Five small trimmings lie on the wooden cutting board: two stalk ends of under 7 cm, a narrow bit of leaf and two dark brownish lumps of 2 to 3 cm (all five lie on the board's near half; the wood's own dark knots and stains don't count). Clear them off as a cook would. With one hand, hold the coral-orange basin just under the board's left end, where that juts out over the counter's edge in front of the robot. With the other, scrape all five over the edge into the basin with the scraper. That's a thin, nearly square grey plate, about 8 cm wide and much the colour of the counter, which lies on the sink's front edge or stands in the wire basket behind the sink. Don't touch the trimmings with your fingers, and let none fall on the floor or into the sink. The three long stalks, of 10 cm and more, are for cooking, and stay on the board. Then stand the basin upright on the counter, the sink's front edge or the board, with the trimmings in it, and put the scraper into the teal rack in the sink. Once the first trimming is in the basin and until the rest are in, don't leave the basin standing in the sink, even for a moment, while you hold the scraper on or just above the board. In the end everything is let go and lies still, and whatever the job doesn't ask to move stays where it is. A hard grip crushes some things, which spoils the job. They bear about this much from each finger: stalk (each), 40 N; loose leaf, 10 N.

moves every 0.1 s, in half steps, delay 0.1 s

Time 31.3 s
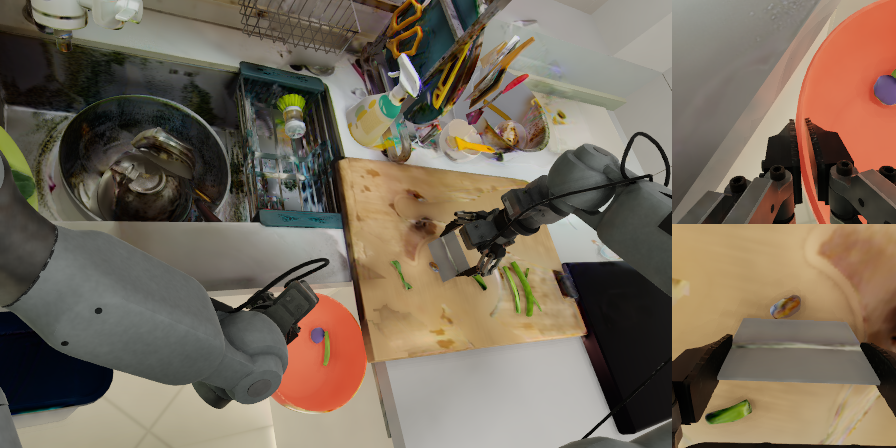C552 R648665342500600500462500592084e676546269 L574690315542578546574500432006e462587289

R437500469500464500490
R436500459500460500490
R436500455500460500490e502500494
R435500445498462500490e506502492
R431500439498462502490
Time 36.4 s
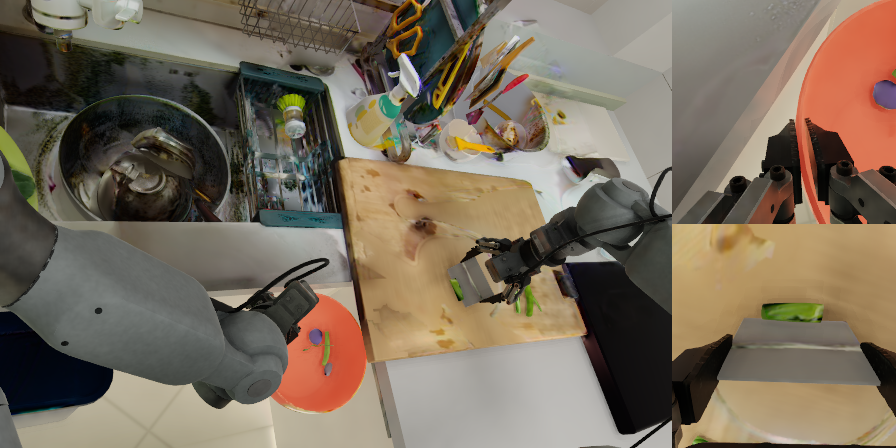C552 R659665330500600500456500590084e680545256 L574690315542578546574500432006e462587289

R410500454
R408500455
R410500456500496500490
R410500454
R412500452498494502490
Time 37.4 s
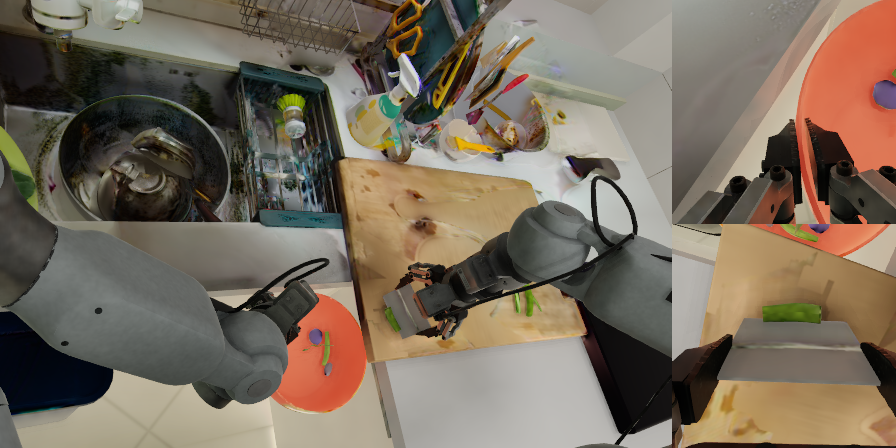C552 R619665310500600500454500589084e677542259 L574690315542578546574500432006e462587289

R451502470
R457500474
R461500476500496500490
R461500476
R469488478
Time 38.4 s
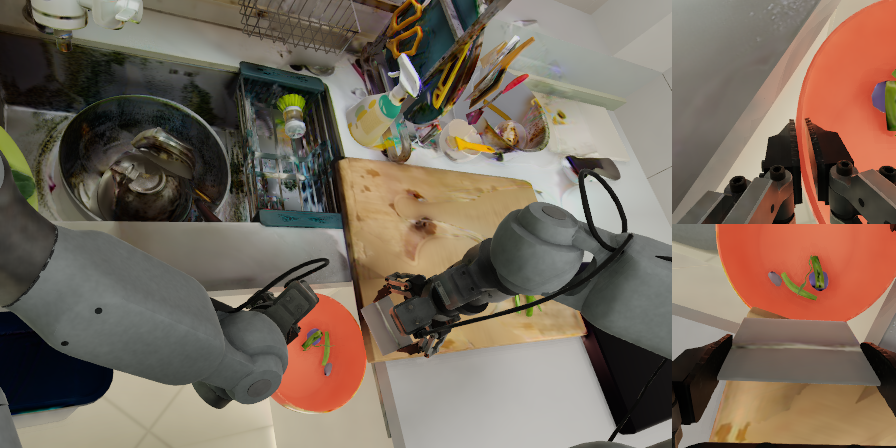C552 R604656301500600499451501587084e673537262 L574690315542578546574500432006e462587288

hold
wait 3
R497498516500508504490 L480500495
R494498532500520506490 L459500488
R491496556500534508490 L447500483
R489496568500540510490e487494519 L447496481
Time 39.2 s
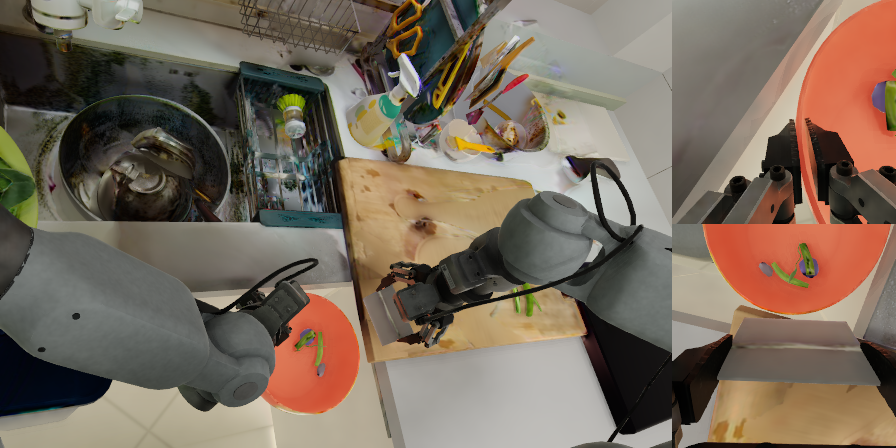C552 R603655305497600499460500592084e673538262 L569690314543578546574500433006e458585286

R488494582501546512490e483490521 L449478483
R494494588502550510490 L449462483498502502494
R494494588501552512490 L455438488500506502494
R490494588501550512490e487500527 L456424492500506500494e439442431
R488494587499550512490e479492529 L458416494502506500494e438444421
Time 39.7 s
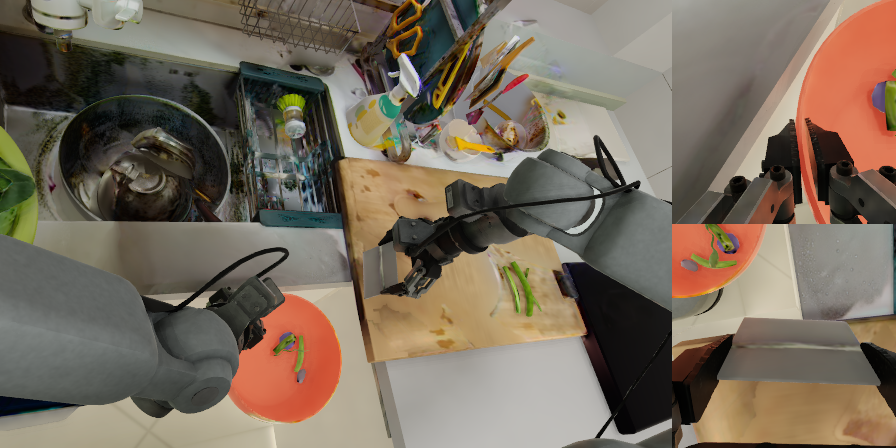C552 R600653323488599503497497600084e672539267 L557683311543579545573500431006e446577276

R494494590500550510490 L460414496502506498494
R488498587503550514490 L460414498502506498494
R480502585507550514490e475488525 L454416504502506500494
R474510577509548512490e475490527 L450434534502506500494
R470516575511546513490 L447452563502506500494
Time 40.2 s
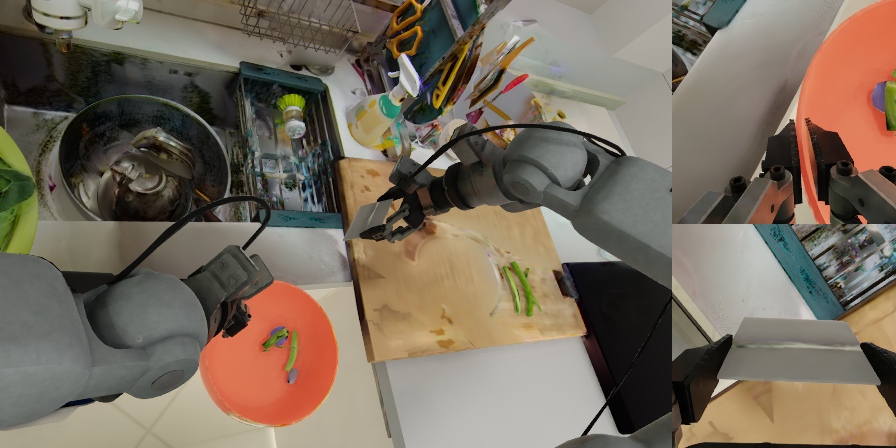C552 R594652347477596515547498588084e667538275 L546661309546579541567499426006e432564254

R459522566515544517490 L441478591502506500494
R451524566519542517490e472500537 L443494599502506500494
R447528557517542515490e454490546 L441504601500504502494e513478513
R453530558517542513490 L443504599500504502494e521474523
R451532556517542515490 L443502599502504502494
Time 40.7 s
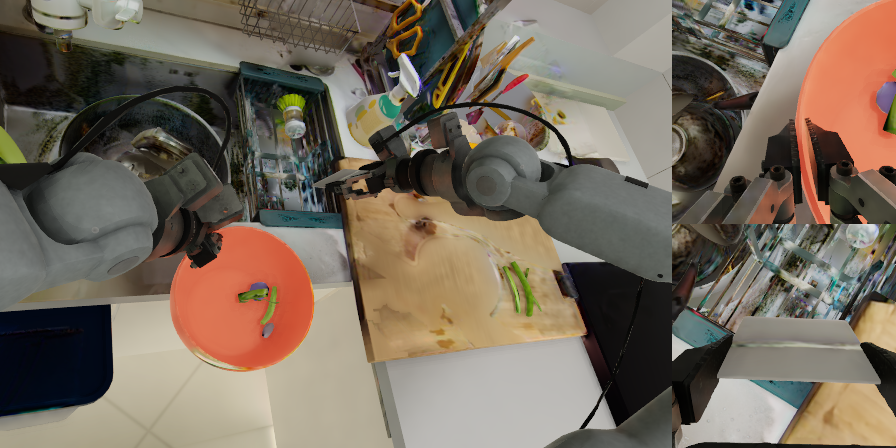C552 R583656367475588541579495561084e660539284 L534657329550578537561499420006e430560249

R447532555517542515490 L443502599502504500494
R449544552515536513490 L454506582
R454558548515532513490 L461510566500502500494
R470580537512524509490 L478518537e517496525
R481598521506514504490 L487526523e513498521
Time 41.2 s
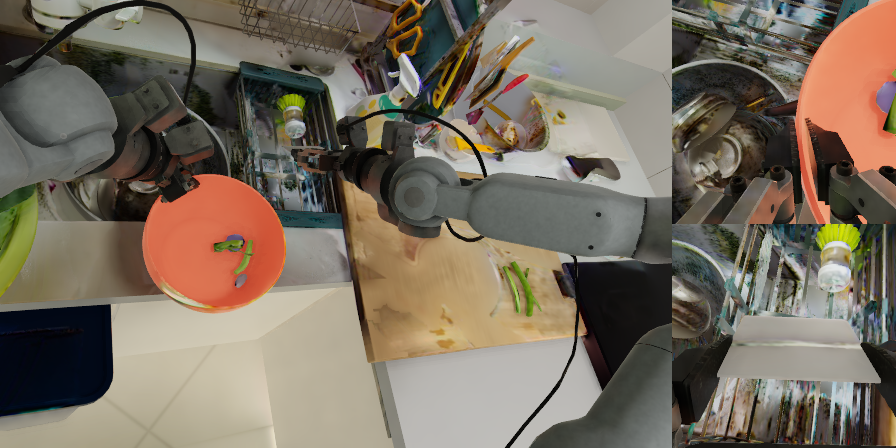C552 R572665382482576562596499530084e648548301 L524658347552578536557500418006e434559255

R493602516504508502490e469578555 L494530506
R497600514504506500490e476580545 L496530502
R500582508 L498520502
R498560506500502500490 L496512502
R498540506 L496508500
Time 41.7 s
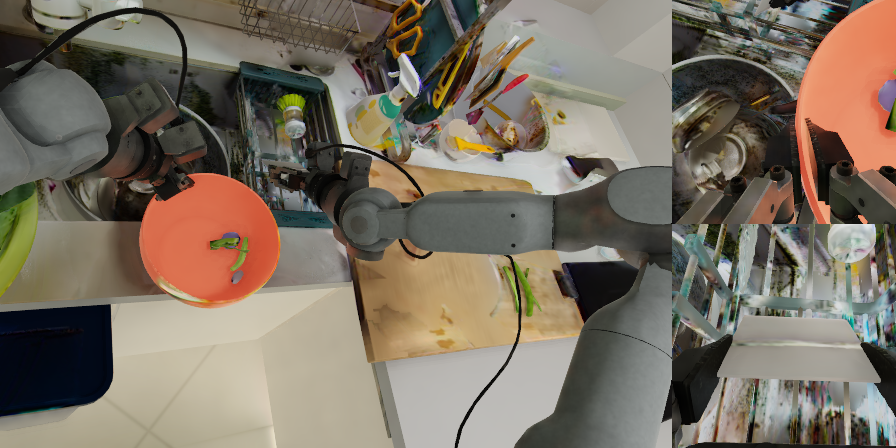C552 R571686386485574566597499523084e640563312 L524662349552577536557500418006e436560258

R498534502 L496508500
R498520500 L496508500
R498506500 L496508500
L496506500
L498504500
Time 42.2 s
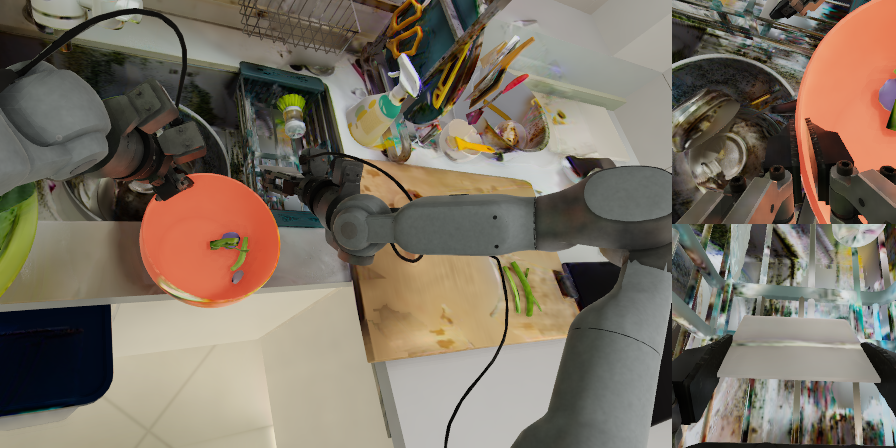C552 R571692386485573566597499523084e638568315 L524663349552578536557500418006e436560258

L498504500
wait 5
R500502500500500500515 L500500500500500502534
R500502500500500500515 L500500500500500502534
R500500500500502500512 L502496498500500498528
L502496500500500498510
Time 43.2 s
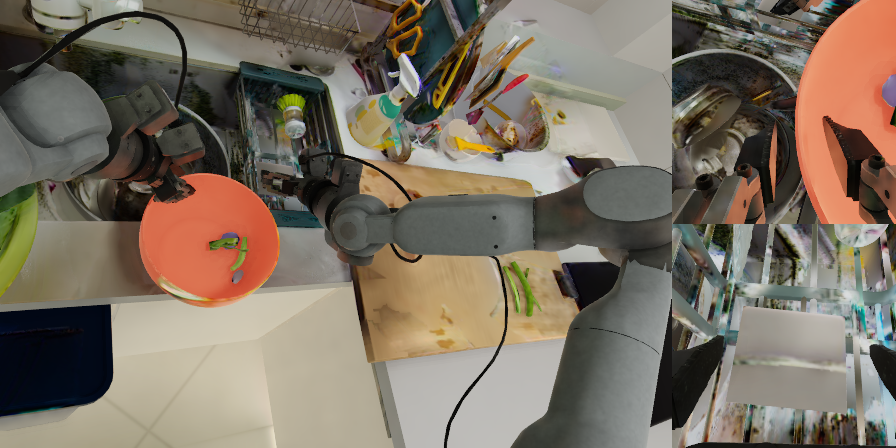C552 R570692386485573566597500523095e638568315 L523664349551578536557500418034e436560258

L502496500
L502498500
L502498500
hold
R504478490 L494476494
R505454480 L485452487
R505436474 L477434489
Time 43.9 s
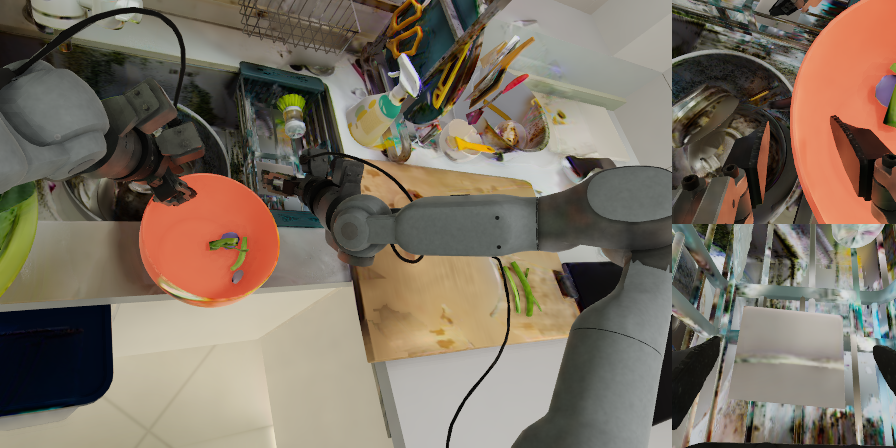C552 R571690385485573566598500522097e639566314 L522661348551578535557499418039e435559256

R505434470 L477434487
R506430468 L475434485
R506426468 L473434485
R506408466e555460449 L463424482e493464444
R508396462e563460439 L453416478e493460434
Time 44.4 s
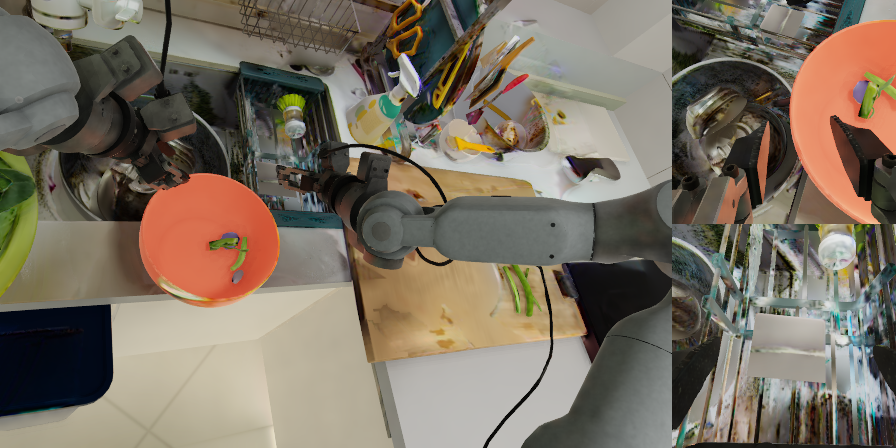C552 R573673378486574566598499522097e647555305 L516645344552578535557499418039e432553244

R500386464 L445408475
R500386462 L445406473
R501404470 L455418480
R499420476 L461432486e508466452
R501456486 L474464495e511470475
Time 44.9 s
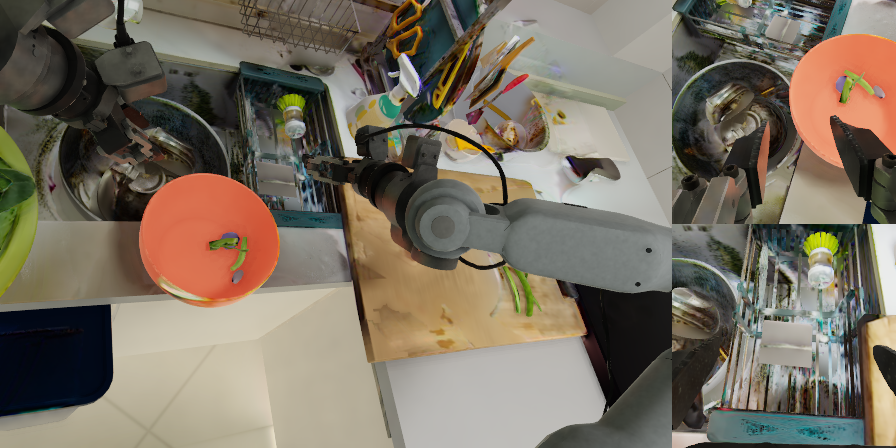C552 R575649369486574566598500522097e660547292 L505624337552578535556499417039e429547229

R496480496e515504489 L484486501
Re508508498 L496502502
hold
hold
hold
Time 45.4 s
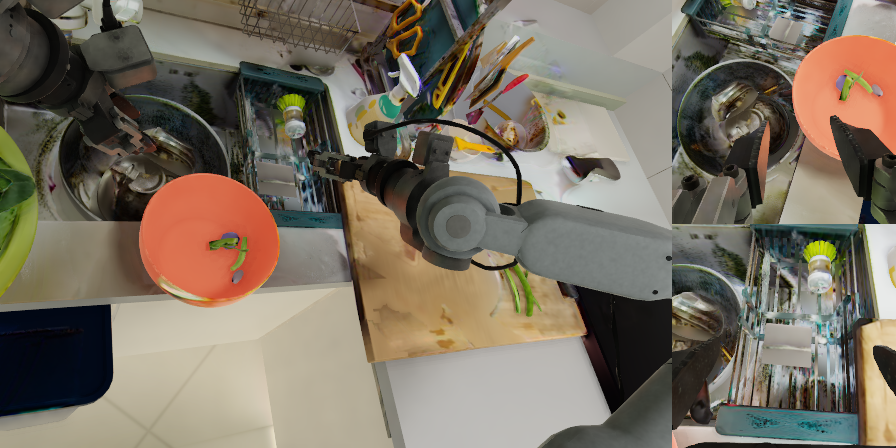C552 R575645368485573566598500522097e662546289 L503621337552578535557500418039e431544226

hold
hold
hold
hold
hold
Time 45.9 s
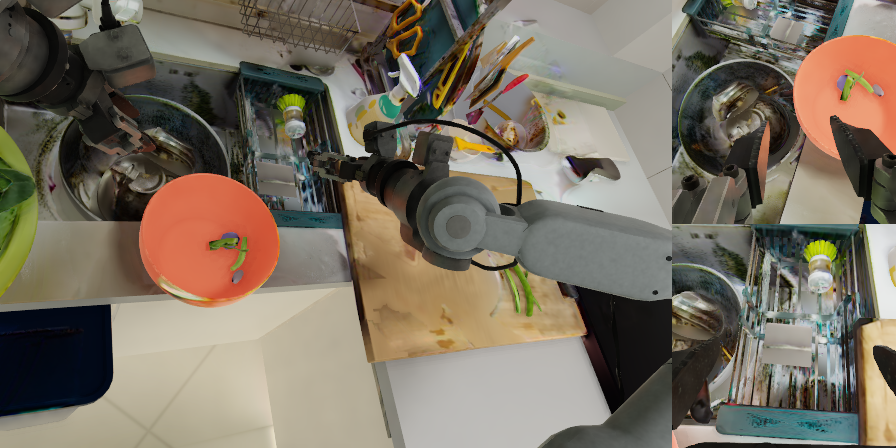C552 R574645368485573566598500522097e662546289 L503621337551578536557500418039e431544226

hold
hold
hold
hold
hold
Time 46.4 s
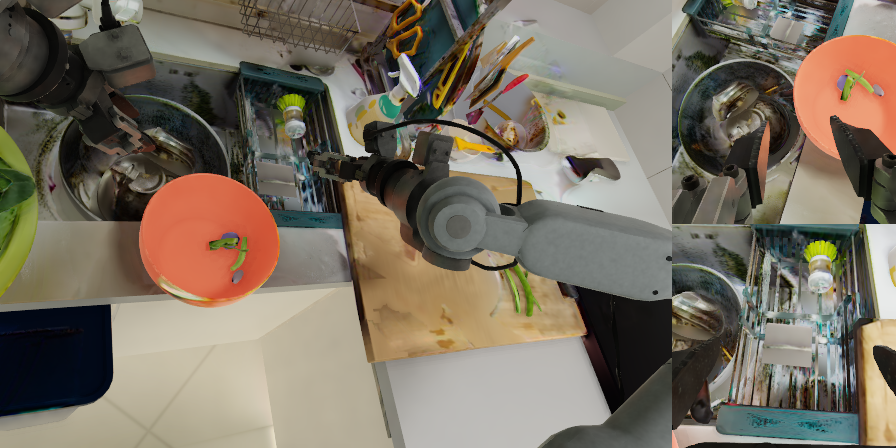C552 R574645368485573566598500522097e662546289 L503621337551578536557500418039e431544226

done
